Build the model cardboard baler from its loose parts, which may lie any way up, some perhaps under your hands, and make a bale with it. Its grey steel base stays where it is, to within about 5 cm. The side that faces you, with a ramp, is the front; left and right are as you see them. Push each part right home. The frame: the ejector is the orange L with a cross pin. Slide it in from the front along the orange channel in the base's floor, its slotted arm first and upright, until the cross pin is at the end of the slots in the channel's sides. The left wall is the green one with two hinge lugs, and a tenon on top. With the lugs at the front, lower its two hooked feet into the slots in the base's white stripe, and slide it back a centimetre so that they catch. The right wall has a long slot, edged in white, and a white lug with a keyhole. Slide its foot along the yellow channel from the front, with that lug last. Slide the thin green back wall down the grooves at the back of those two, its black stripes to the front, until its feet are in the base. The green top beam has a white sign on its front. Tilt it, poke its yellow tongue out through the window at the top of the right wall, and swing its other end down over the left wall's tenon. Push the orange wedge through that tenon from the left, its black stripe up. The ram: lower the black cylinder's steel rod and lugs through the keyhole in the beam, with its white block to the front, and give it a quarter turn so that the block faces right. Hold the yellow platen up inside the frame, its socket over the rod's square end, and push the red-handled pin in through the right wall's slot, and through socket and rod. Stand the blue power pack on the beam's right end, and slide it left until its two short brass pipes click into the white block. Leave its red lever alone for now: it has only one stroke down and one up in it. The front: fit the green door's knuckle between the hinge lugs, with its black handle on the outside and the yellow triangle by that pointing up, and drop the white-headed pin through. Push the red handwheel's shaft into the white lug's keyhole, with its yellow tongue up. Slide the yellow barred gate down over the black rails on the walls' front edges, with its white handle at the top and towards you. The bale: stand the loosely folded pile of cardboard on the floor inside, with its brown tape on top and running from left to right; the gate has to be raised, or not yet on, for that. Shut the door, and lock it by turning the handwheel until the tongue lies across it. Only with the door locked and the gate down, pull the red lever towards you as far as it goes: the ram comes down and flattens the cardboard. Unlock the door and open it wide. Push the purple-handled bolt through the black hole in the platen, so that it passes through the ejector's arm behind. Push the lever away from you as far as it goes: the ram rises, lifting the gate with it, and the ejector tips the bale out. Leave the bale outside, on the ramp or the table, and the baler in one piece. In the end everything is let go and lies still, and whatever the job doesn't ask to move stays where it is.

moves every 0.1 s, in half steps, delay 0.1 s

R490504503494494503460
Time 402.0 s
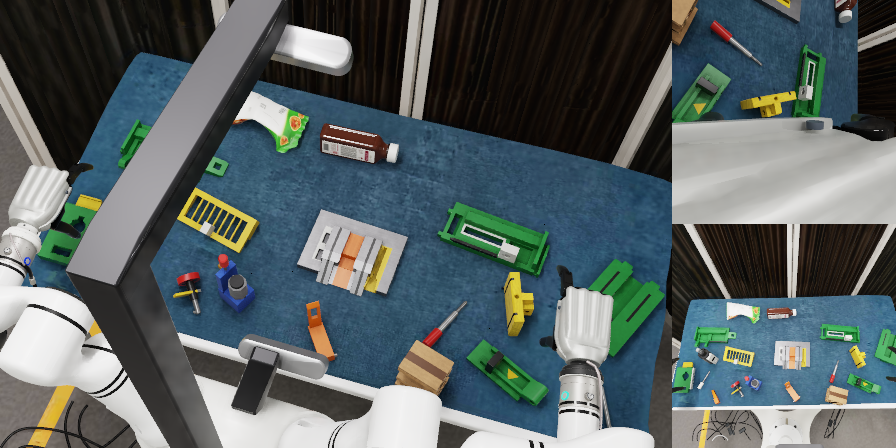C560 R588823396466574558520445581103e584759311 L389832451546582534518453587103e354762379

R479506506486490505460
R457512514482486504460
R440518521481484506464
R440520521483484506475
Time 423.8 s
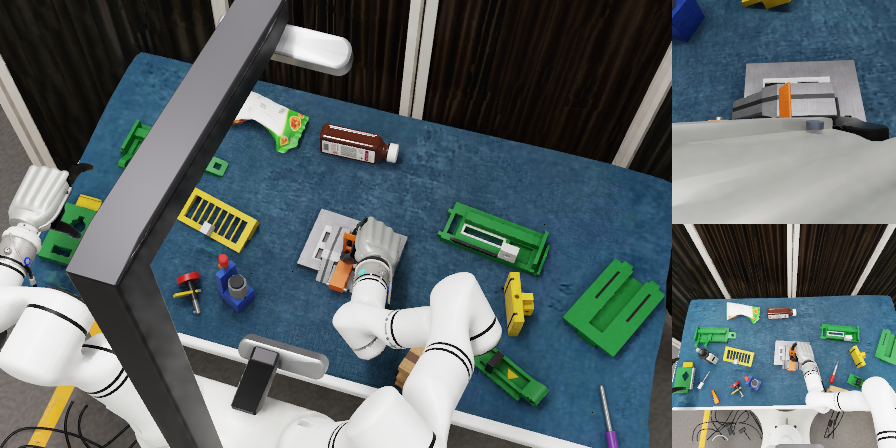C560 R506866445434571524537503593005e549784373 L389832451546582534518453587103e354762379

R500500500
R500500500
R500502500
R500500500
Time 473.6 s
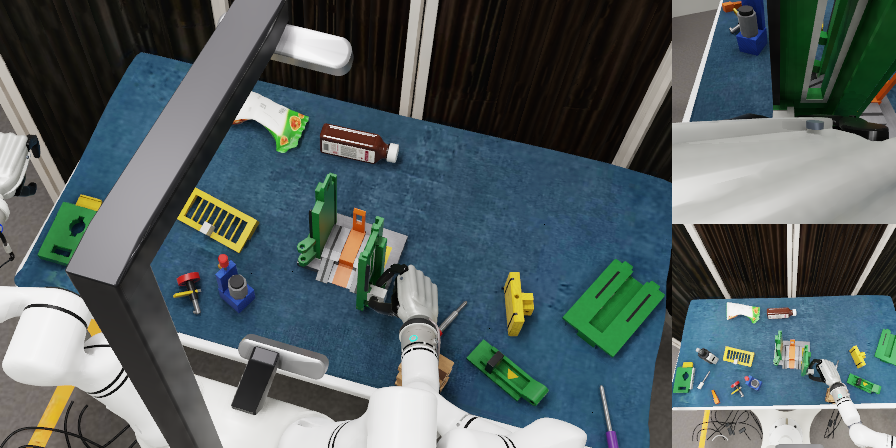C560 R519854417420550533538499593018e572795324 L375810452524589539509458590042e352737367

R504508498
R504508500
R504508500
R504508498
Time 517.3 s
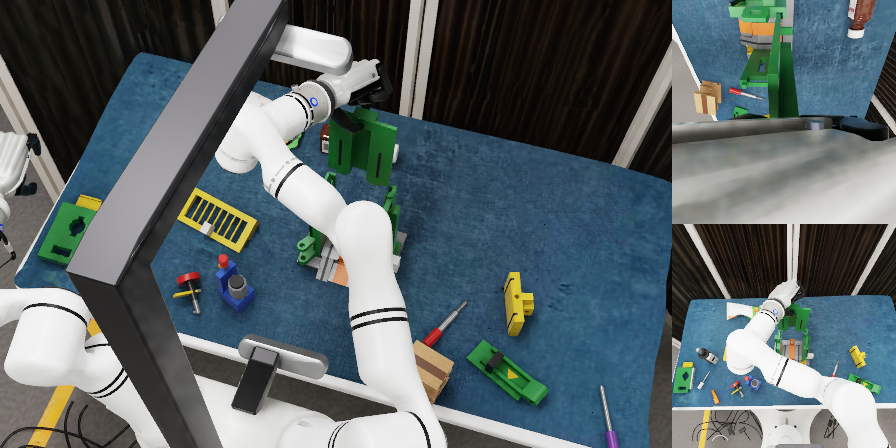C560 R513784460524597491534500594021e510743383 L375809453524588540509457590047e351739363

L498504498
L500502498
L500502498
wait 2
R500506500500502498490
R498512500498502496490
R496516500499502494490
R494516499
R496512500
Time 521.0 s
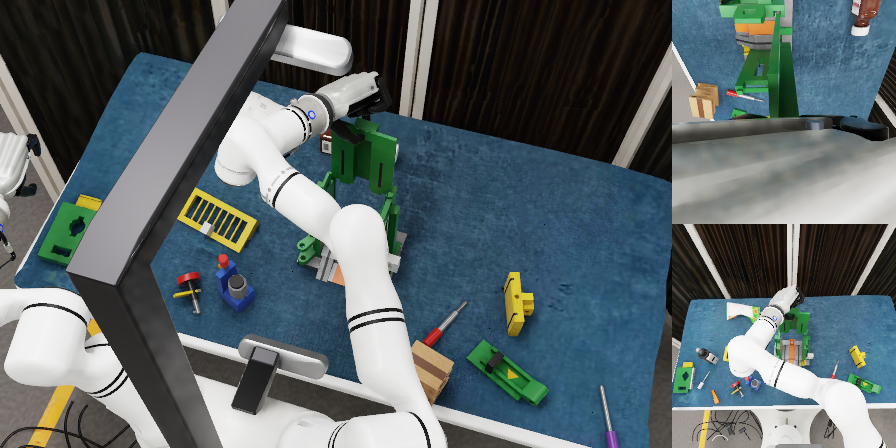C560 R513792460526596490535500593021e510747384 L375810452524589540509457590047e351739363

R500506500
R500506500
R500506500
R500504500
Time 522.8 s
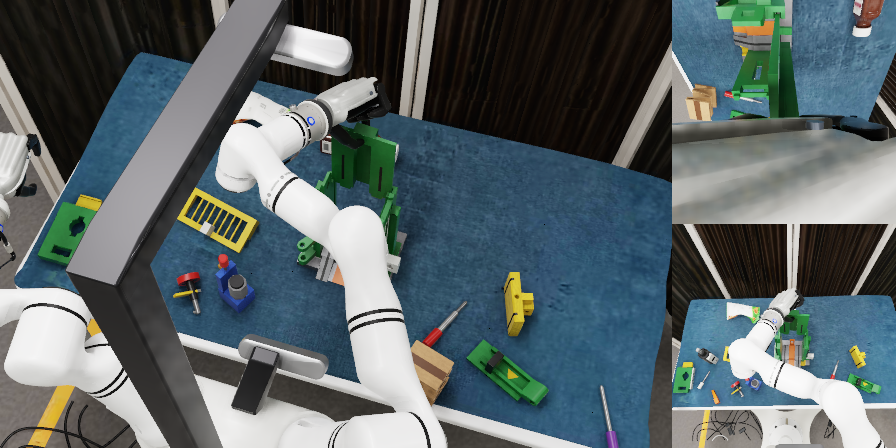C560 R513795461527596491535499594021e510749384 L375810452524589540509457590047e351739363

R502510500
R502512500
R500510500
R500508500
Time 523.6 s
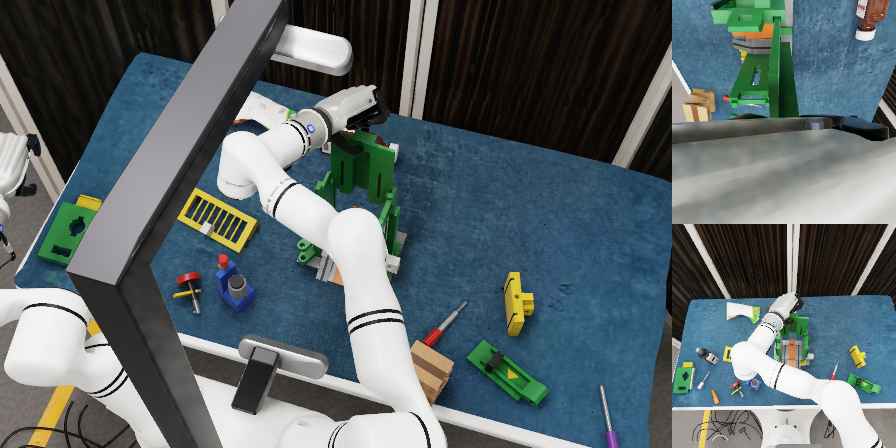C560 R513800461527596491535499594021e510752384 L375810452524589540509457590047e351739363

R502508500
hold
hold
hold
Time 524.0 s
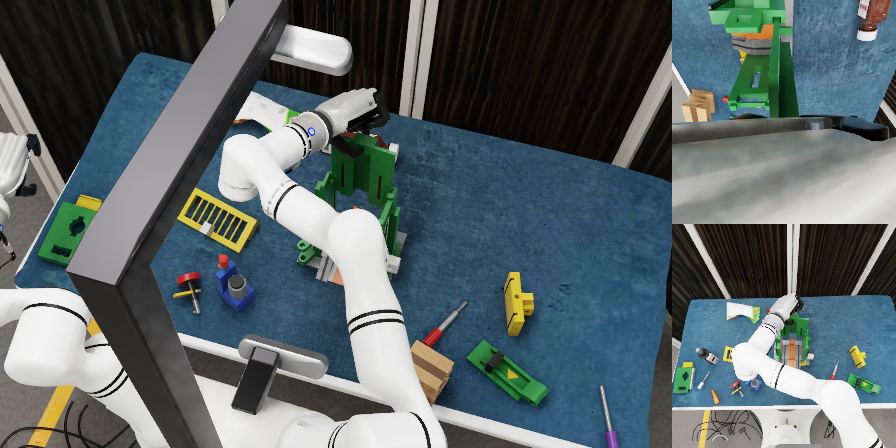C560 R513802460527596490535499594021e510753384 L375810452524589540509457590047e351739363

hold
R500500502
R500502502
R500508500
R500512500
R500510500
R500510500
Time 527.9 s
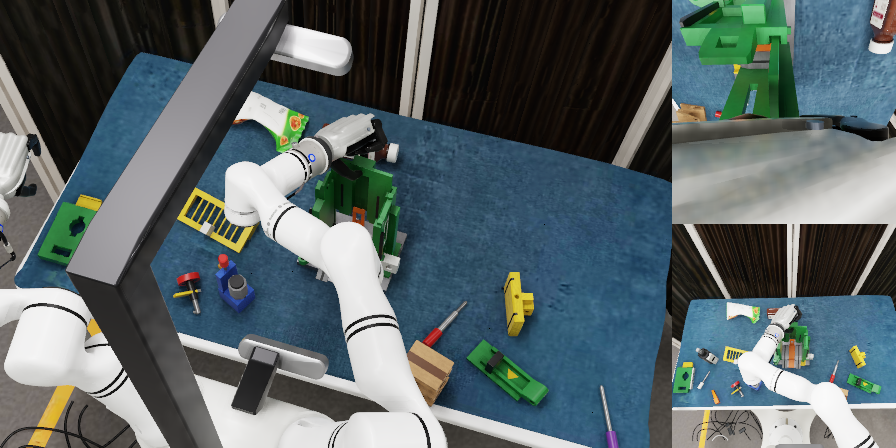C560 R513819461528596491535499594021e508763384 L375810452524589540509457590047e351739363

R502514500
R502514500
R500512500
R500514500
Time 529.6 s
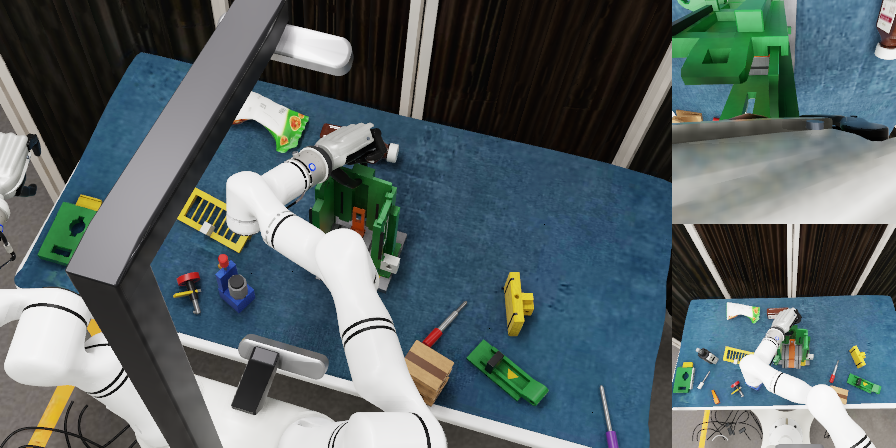C560 R513825461527596491535499593021e506767383 L375810452524589540509457590047e351739363

R500512500
R500512500
R500514500
R500512500
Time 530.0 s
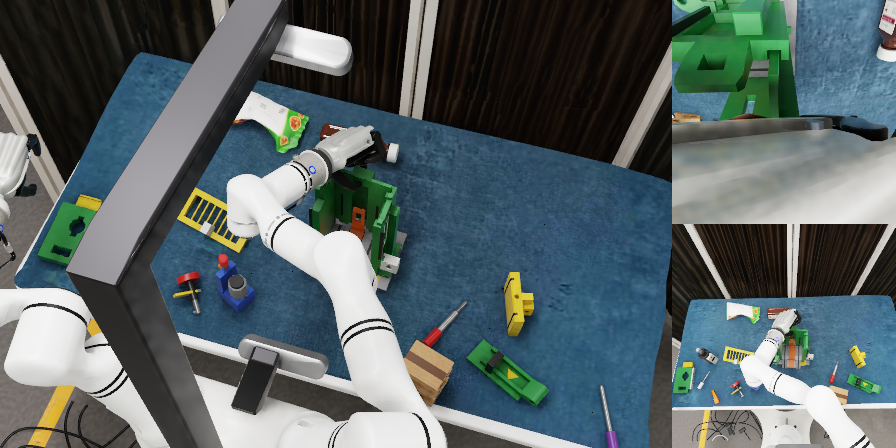C560 R513827460527596491536499593021e506768383 L375810452524589540509457590047e351739363

R500512500
R500514500
R500510500
R500510500
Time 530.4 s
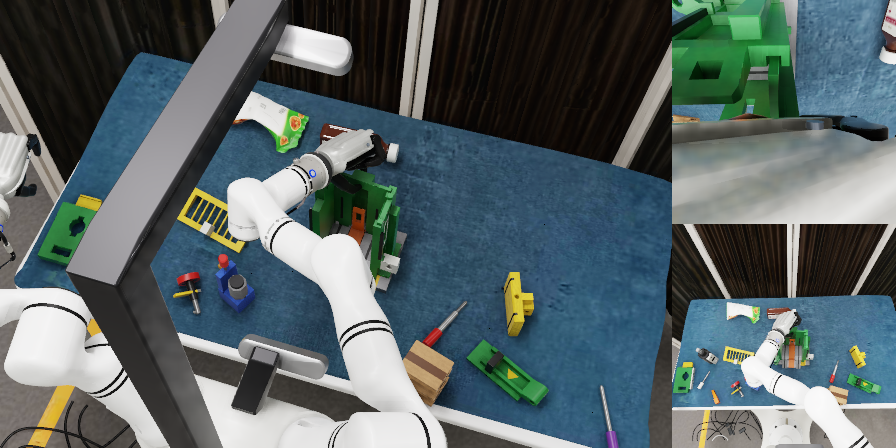C560 R513829460527596491536499593021e505769382 L375810452524589540509457590047e351739363

R500514500e492498499
R500512500e492496499
R500500500
R500500500
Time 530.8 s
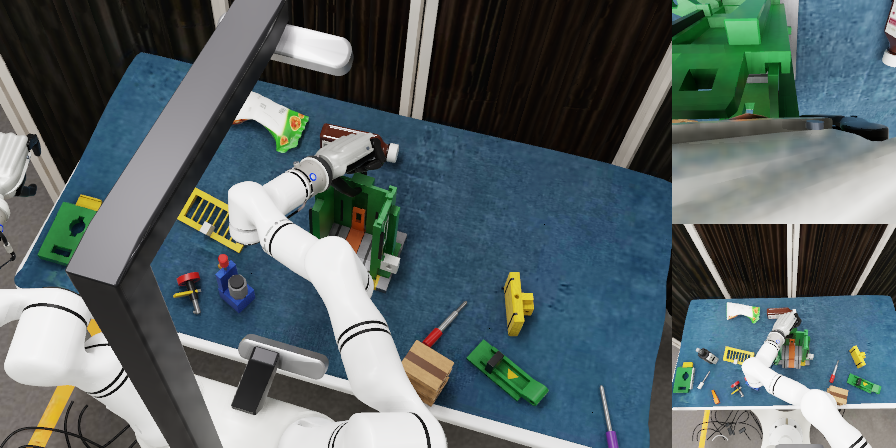C560 R513832460527596491535499594021e504770382 L375810452524589540509457590047e351739363

hold
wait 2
R498502500
hold
hold
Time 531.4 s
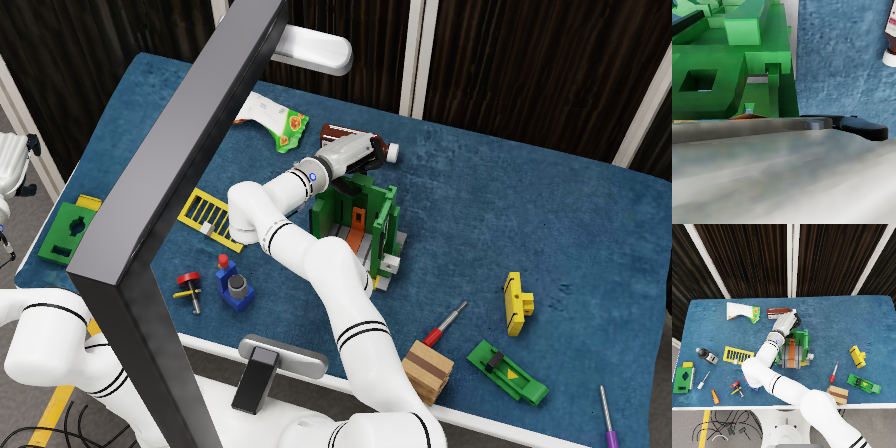C560 R513832460527596491536499593021e504770382 L375810452524589540509457590047e351739363

R500504500
R498508500
R500508500
R500508500
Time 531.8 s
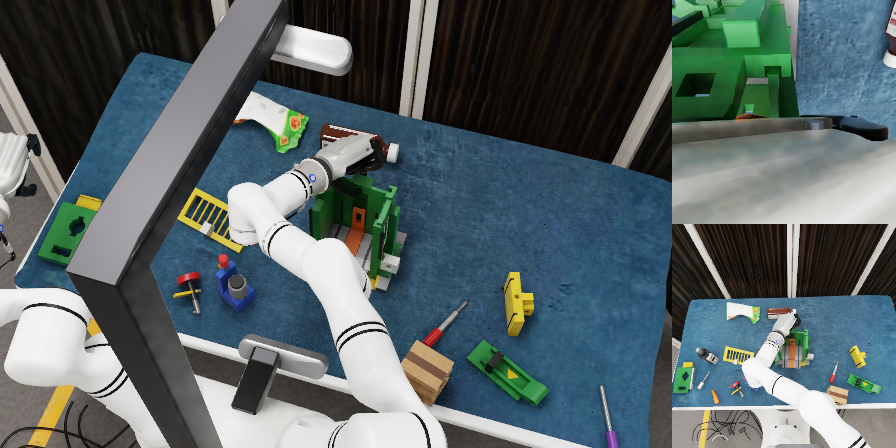C560 R513833460527596491536499593021e503770382 L375810452524589540509457590047e351739363

R500500500
hold
R500500498
hold
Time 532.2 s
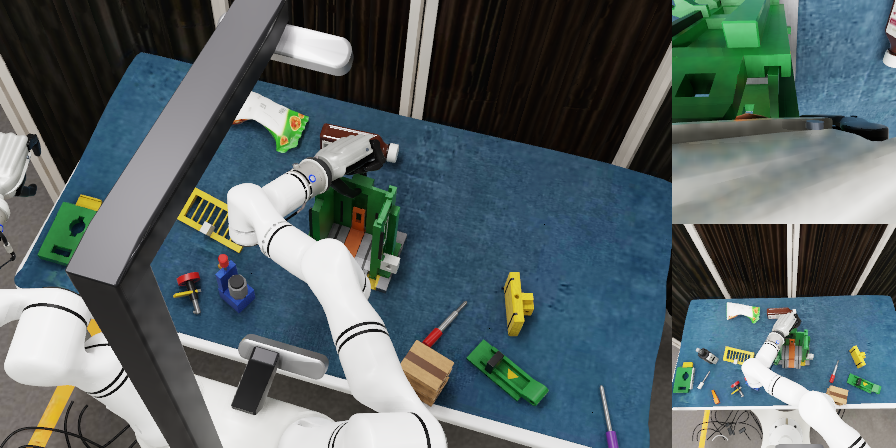C560 R513833460528596491535499594021e503770382 L375810452524589540509457590047e351739363

hold
hold
hold
R500500500
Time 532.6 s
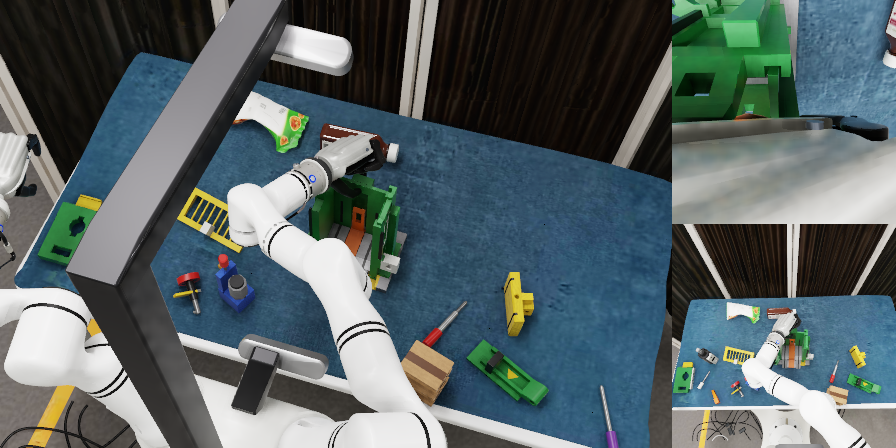C560 R513833460528596491535499594021e504770382 L375810452524589540509457590047e351739363

R502502500
hold
R500504500
R500506500
R500500500
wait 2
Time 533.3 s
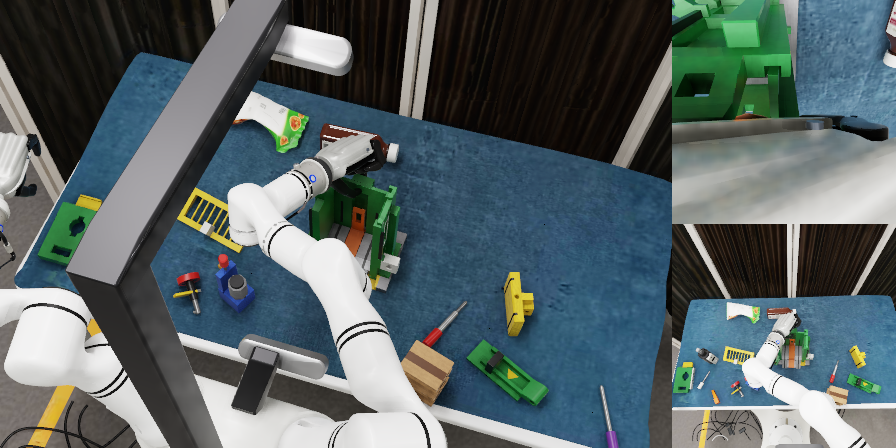C560 R513833460527596491536499593021e503770382 L375810452524589540509457590047e351739363

hold
R500500500502500500490
R500498502504500498490
R500502502
R502504504
R500500500
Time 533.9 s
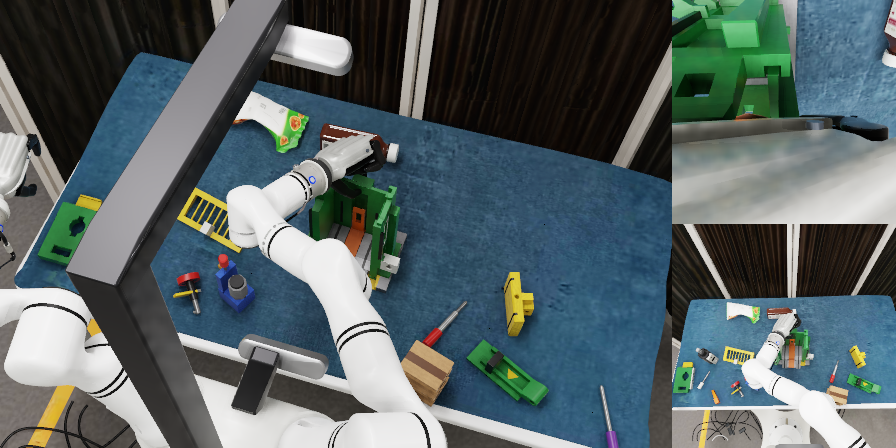C560 R513833460528596492536497593021e503770382 L375810452524589540509457590048e351739363

R500500500
hold
hold
hold
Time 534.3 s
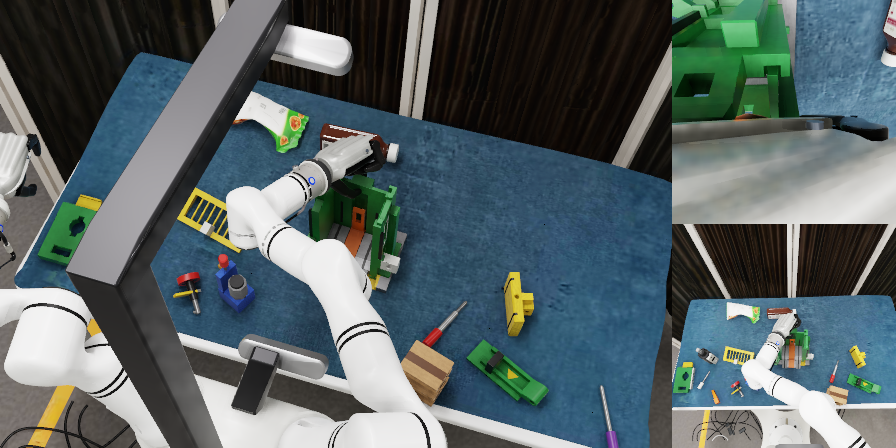C560 R513833460528596492536497593021e504771382 L375810452524589540509457590048e351739363

R502500502
R502498502500500504490
R502502502
R502504504
R502504504
R500500500
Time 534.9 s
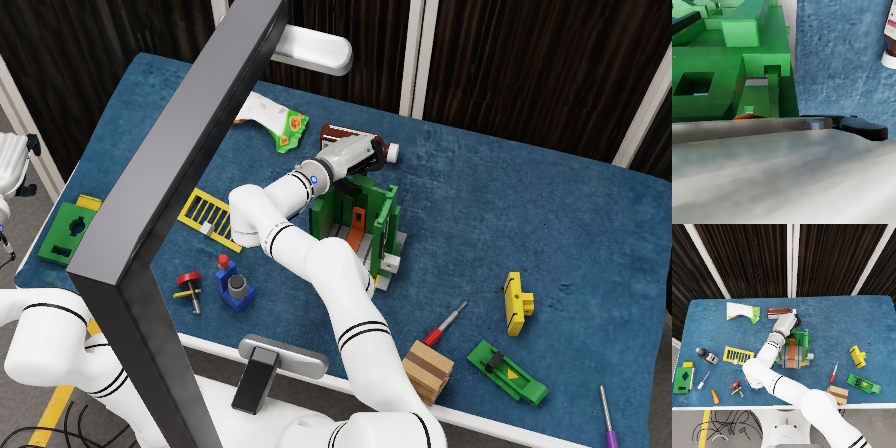C560 R513833461527596492536498593021e504770382 L375810452524589540509457590048e351739363

hold
hold
hold
hold
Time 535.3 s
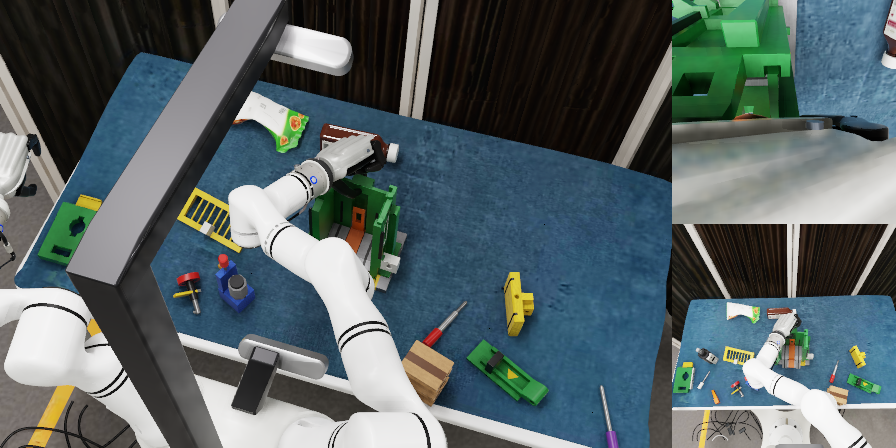C560 R513833461527596492536498593021e504770382 L375810452524589540509457590048e351739363

R500500502500500500516
R500500502500500500516
R500500500500500500514
hold
hold
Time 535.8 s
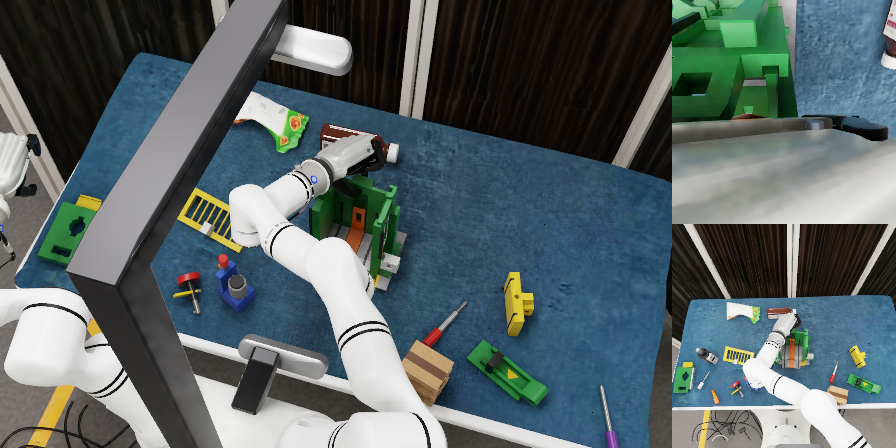C560 R513833461526596492536498593026e504770382 L375810452524589540509457590048e351739363

hold
hold
hold
hold
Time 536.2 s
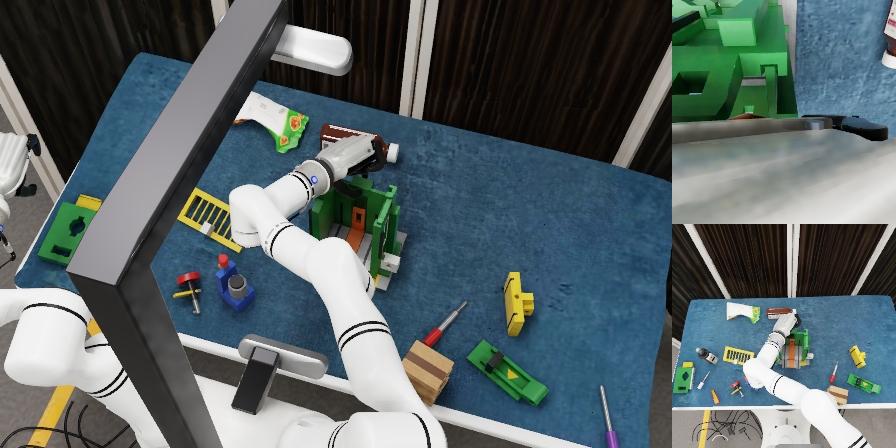C560 R513833461527596492536498593026e504770382 L375810452524589540509457590048e351739363

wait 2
R492474503 L490508503499492494539
R486450505 L481514508499484486539
R496432496504494502515 L473522512498478482523
R512434479508490503515 L466524515495478484506
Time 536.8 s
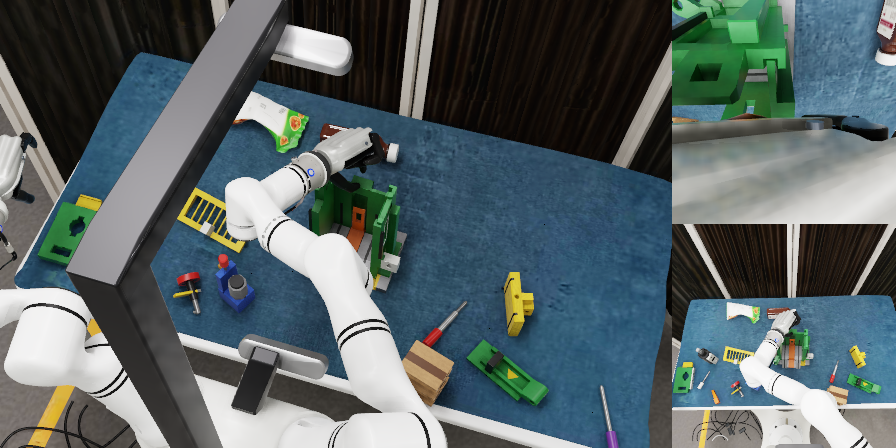C560 R511827461527596493534498594029e506767383 L372812453526588540499458591081e351741364

R530446477506492501509 L471520513497482488500
R549462474506492501500 L473524514497484490500
R557474467508490503500 L469532513495482488500
R572478460508490503500 L464536515493480487500
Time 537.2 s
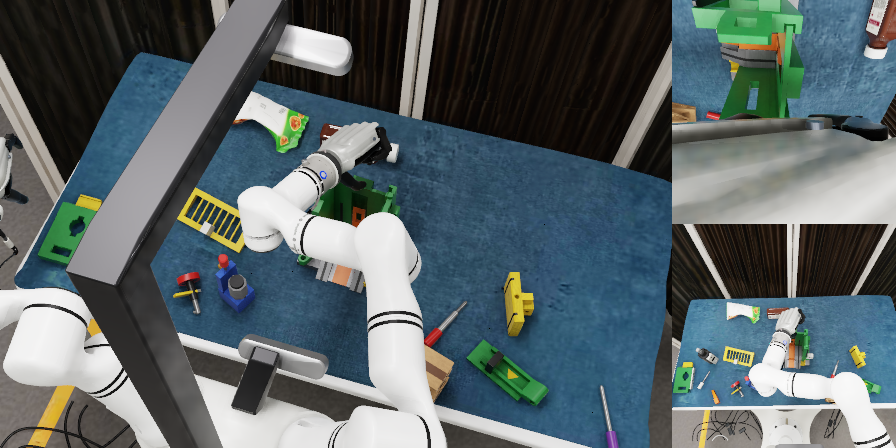C560 R516817456525597500527493596037e522758385 L365817456528586541483462591083e350745365

R549486474504494500500 L479522510495488491500
R550490479502496502500 L483524510497488494500
R555488475505492507500 L477534512495482491500
R575486469507494509500 L471542513495478489500
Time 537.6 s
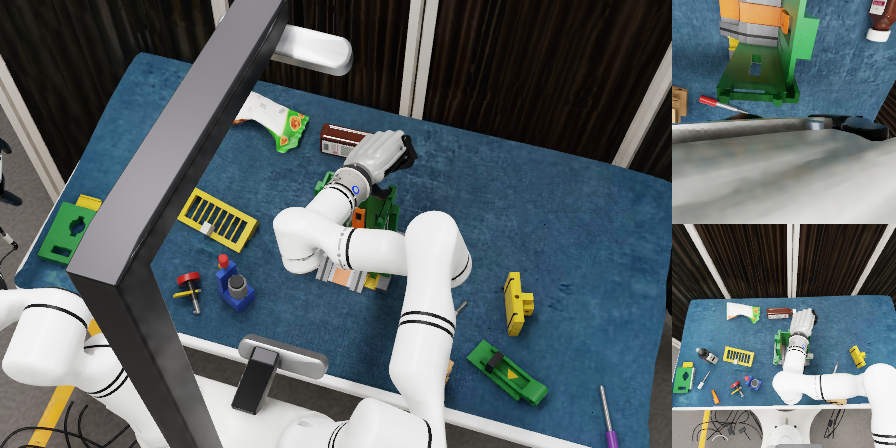C560 R526814450522597505522490597037e538755383 L360823457529586541471467590083e350749367

R550492479504498504500 L483524510497486494500
R550494482503498506500 L495524506501486494500
R556492481505496511500 L501530506505482492500
R581490473507500513500 L504540502503478490500
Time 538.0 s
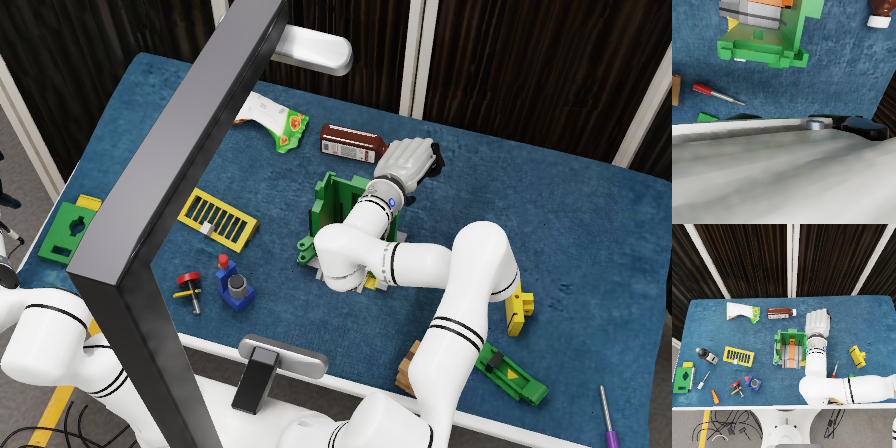C560 R536812446516598510519487597037e553752376 L356829459528586543459470586083e351755370

R552494483505500509500 L504524502503486494500
R550496484505500509500 L513522491507486493500
R556494485507500515500 L520526478511482493500
R580492477509504515500 L529538469513482489500
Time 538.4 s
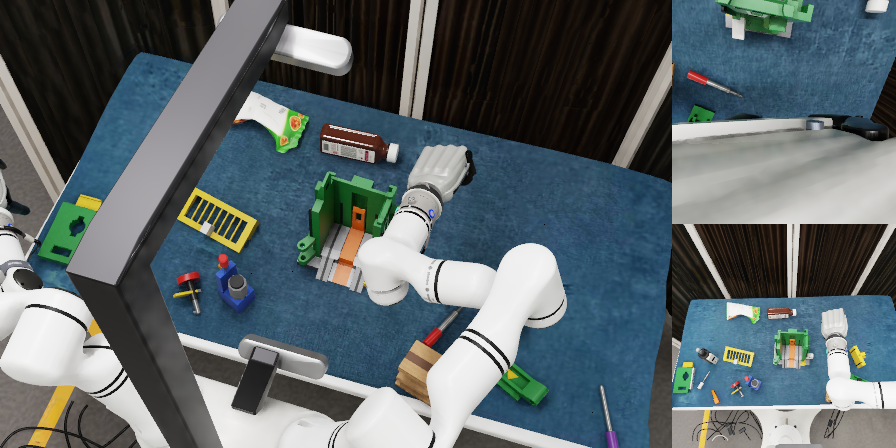C560 R547811443508599514519485597037e565750366 L358835458527583549448469580083e352766371

R554494485505502509500 L520526478509488493500
R550498484505502511500 L511530471507488493500
R554494483511502515500 L509532463509484489500
R579494475511506515500 L515546451507482487500
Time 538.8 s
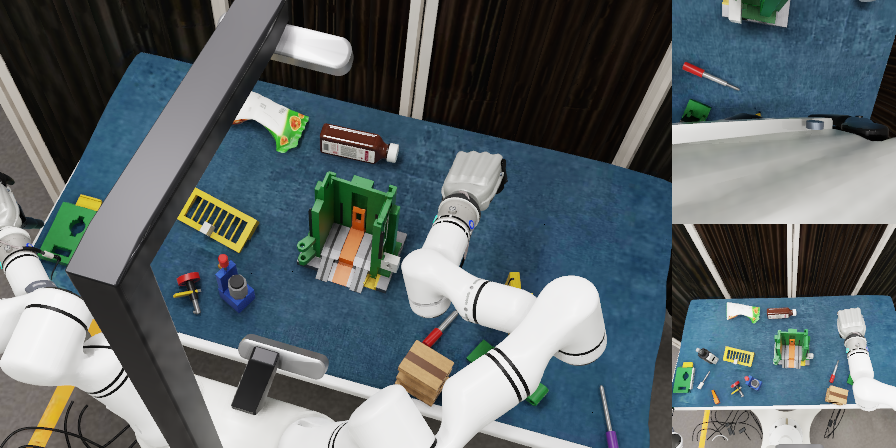C560 R558810439499598519522481596037e575748354 L362840453526577558438467572083e356778368

R552498483505504509500 L509530469505488492500
R548496478507504509500 L505530470505488490500
R553494473513502513500 L501536464507484489500
R576496461513506511500e520494411 L505550450505480486500
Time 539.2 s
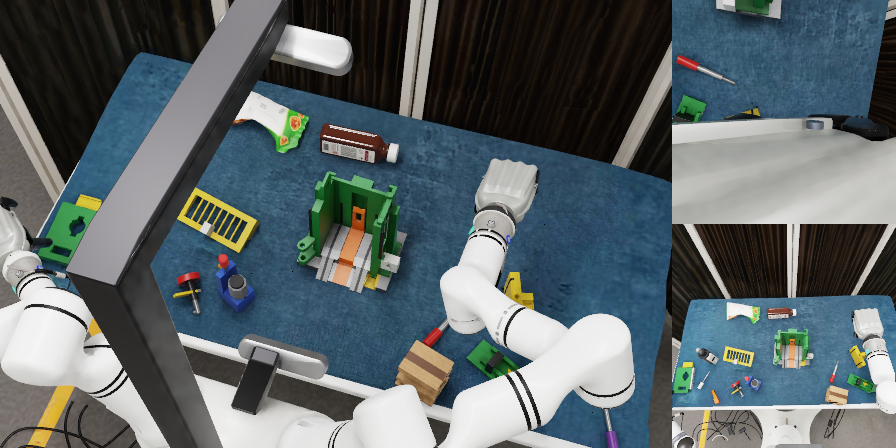C560 R569809436491596526526477594037e581748340 L363847446526572564429469564083e360787364

R551500475505504507500e509492449 L505532468503488492500
R543500470506502501500 L503532472503488492500
R546498460514502503500 L499536470505484488500
R563500446516504505500 L500548460501480484500
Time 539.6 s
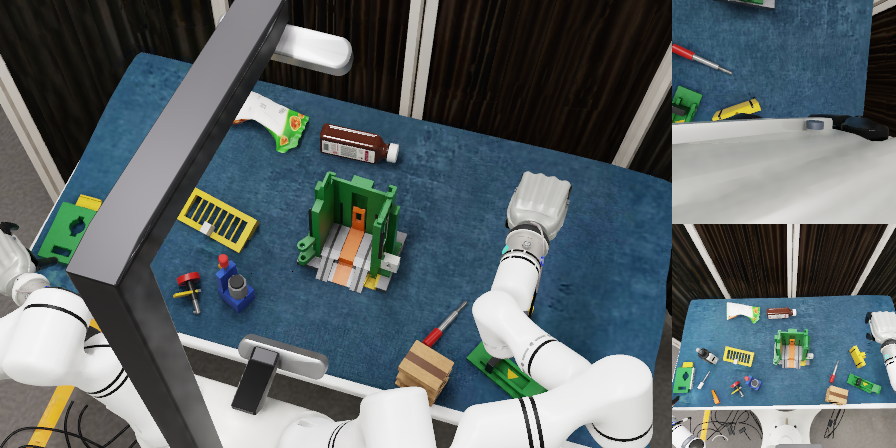C560 R579808430487593534530471591038e584748327 L364854439525568569421473555083e364794360

R542502462508502503500 L500530474501486490500
R534502463506500499500 L499520486501490494500
R526496462510498499500 L501518494501490494500
R532502455510500499500 L501520492499490494500
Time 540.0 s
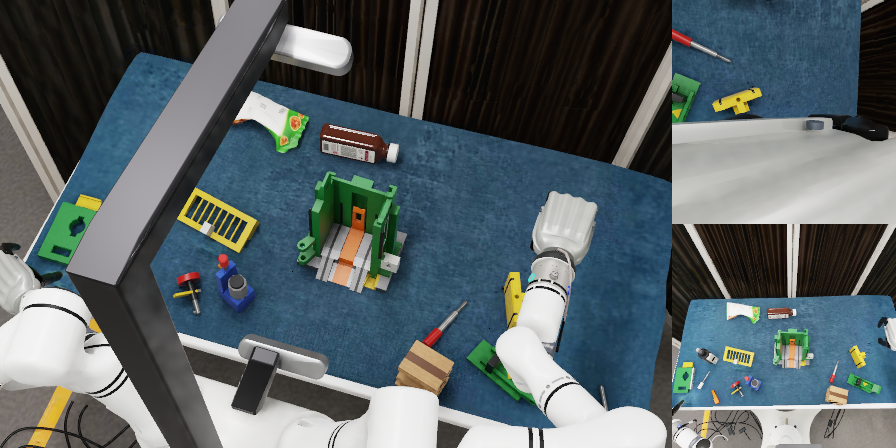C560 R586807422485590541530464588038e584751312 L364860435523566571415478548083e368799357

R526504462508500499500 L503516494500490496500
R520504474506500499500e491508467 L500510498500492496500
R514502479506500499500e492506473 L502510504
R512502479504498496500 L501508508
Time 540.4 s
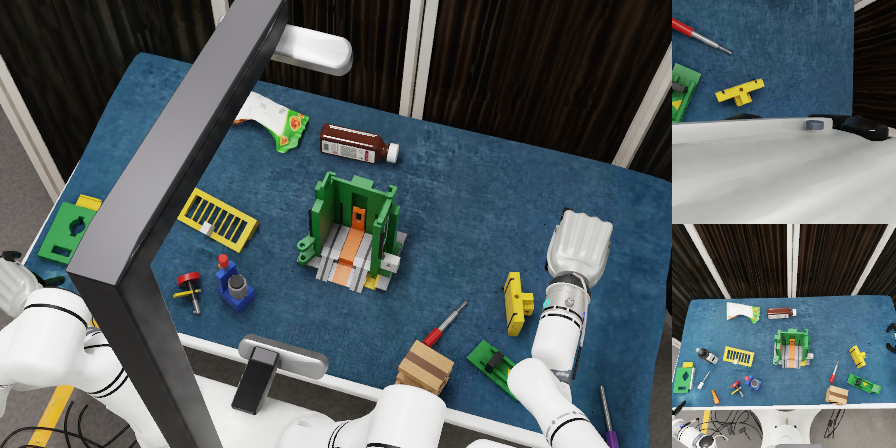C560 R590807416485587547530459586038e582755302 L364863434521566572412481543083e371801358

R510502481504500498500 L505510509
R510500483504500498500 L503508506
R507500485506500501500 L503508506e504502518
R509502485504500498500 L503508508e504502520
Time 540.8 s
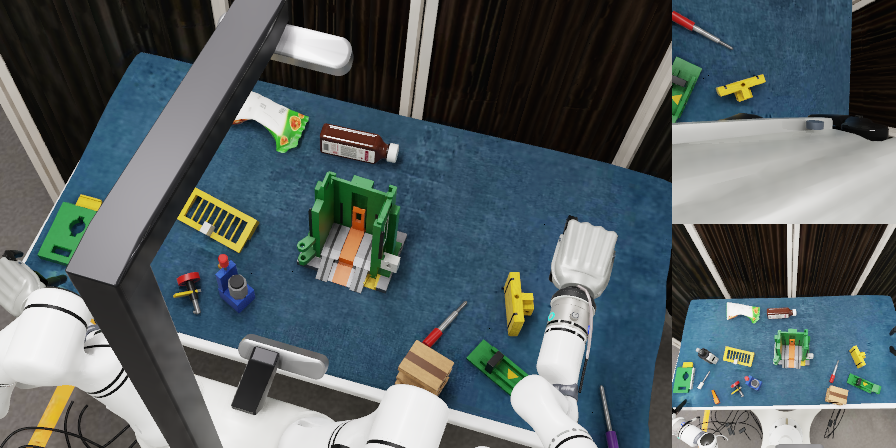C560 R591807412485585550528455585038e580757298 L365865435521565573411482542083e372802359

R507502487504500498500 L503508506
R505500492 L500504502
R504502496
hold
